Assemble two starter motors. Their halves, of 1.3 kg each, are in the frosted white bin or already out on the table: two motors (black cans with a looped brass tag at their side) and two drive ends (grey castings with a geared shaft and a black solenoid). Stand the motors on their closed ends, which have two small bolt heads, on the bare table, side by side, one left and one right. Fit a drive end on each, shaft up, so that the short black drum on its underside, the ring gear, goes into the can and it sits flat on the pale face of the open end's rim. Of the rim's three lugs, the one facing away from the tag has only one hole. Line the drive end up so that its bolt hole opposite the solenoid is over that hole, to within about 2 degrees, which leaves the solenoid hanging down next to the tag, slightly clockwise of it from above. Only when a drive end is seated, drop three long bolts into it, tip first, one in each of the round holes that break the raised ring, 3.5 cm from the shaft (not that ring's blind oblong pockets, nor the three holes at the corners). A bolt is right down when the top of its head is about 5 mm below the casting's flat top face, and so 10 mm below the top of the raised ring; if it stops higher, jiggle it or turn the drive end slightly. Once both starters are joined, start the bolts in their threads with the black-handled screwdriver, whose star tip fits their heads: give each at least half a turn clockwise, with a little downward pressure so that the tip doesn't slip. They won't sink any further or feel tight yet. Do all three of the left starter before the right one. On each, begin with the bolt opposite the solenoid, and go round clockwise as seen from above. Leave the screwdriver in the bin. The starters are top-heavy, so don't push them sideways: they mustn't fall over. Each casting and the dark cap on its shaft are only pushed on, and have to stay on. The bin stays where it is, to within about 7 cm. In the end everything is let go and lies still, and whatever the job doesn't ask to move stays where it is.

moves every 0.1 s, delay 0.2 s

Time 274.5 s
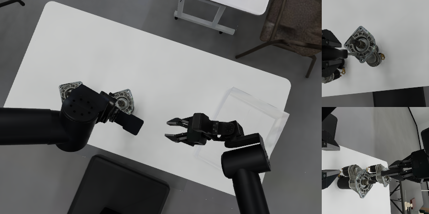C584 R504719253414550505516517597035e557674166 L454717271494599509447505415023e392618244

L496501500500519500490
L497500500500520500490
L497500501500520499490
L497499501501520499490
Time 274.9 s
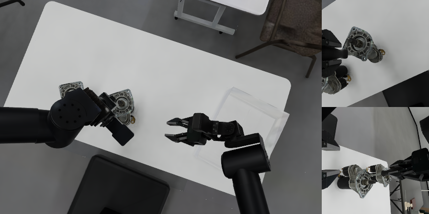C584 R504719253414550505516517597035e557674166 L453717271498599510425505434023e386618244

L498498501501519500490
L498498501500511500490
L499499501e494503501
L499501501
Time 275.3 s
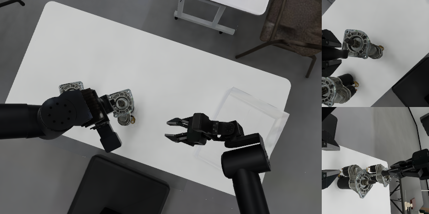C584 R504719253414550505516517597035e557674166 L453717271501599511410506458023e381618244

L500503500
L500500500
hold
hold
